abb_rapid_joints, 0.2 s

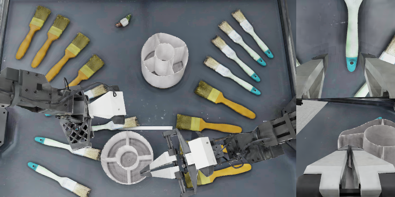R joints 13 23 47 0 -64 -1, -119 1 112, -25 96 -13, 97 26 0, 0. L joints 2 6 38 2 47 -10, 10 168 43, 0 2 -100, -98 -18 0, 40. Camera -148 -4 822, 28 0 -96, -1 -100 0
T_ROB_R: MoveAbsJ [12.6,22.8,47.4,-0.1,-63.8,-0.7], vmax, fine, tool0;
T_ROB_R: g_MoveTo 0.0;
T_ROB_L: MoveAbsJ [1.7,5.7,37.9,2.4,47.4,-9.6], vmax, fine, tool0;
T_ROB_L: g_MoveTo 40.0;

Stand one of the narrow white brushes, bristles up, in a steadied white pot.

T_ROB_R: MoveAbsJ [12.5,24.6,48.7,-0.2,-62.3,-0.5], vmax, fine, tool0;
T_ROB_L: MoveAbsJ [0.2,3.9,41.2,3.1,41.9,-11.2], vmax, fine, tool0;
T_ROB_L: g_MoveTo 40.3;
